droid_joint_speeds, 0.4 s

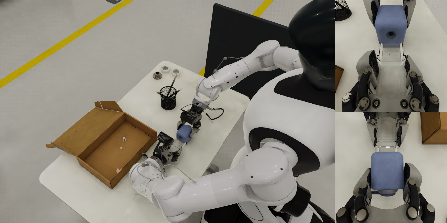R joints -33 -50 1 -91 -40 -27 20, 391 -13 54, 5 73 -68, 100 -7 0, 62. L joints 33 -58 19 -53 62 -39 52, 396 61 27, -8 -96 -28, -100 8 1, 55. Camera 47 666 1126, 35 -54 -77, -84 -54 0

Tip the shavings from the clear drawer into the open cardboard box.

[0.00, 0.00, 0.00, 0.00, 0.00, 0.00, 0.00, 0.84, 0.00, -0.01, 0.01, -0.01, -0.02, 0.01, -0.02, 0.88]
